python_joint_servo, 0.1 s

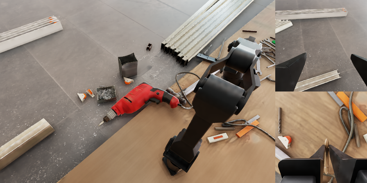R joints -65 93 64 -51 11 66, 105 -529 91, -10 -23 -97, -75 65 -8, 6. L joints 0 70 74 -43 1 0, 356 230 295, 77 -1 -64, 0 -100 1, 86. Camera -81 -45 651, 53 -27 -81, -46 -89 0
right.servo_j([-1.128, 1.621, 1.117, -0.896, 0.195, 1.145])
right.gripper.move(0.006)
left.servo_j([0.008, 1.225, 1.290, -0.759, 0.019, -0.003])
left.gripper.move(0.086)

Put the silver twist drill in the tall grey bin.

right.servo_j([-1.121, 1.620, 1.113, -0.886, 0.192, 1.136])
right.gripper.move(0.000)
